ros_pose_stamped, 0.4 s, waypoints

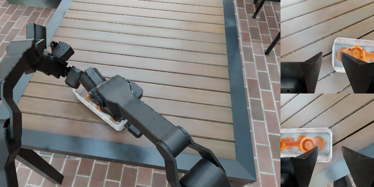R 410 79 98, 36 -10 -93, -58 -80 -14, 50. L 558 285 97, 40 -33 -85, -53 -85 8, 39. Camera 74 7 728, 55 4 -83, 7 -100 0
right_pose: {position: {x: 0.4098, y: 0.0793, z: 0.0983}, orientation: {x: -0.930, y: 0.314, z: -0.190, w: 0.009}}
right_gripper: {position: 0.0504}
left_pose: {position: {x: 0.5576, y: 0.2849, z: 0.0974}, orientation: {x: 0.929, y: -0.254, z: 0.247, w: 0.112}}
left_gripper: {position: 0.0391}

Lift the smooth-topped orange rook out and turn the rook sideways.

right_pose: {position: {x: 0.4116, y: 0.0820, z: 0.1310}, orientation: {x: -0.924, y: 0.322, z: -0.204, w: 0.036}}
right_gripper: {position: 0.0497}
left_pose: {position: {x: 0.5584, y: 0.3063, z: 0.1284}, orientation: {x: 0.927, y: -0.242, z: 0.271, w: 0.097}}
left_gripper: {position: 0.0381}
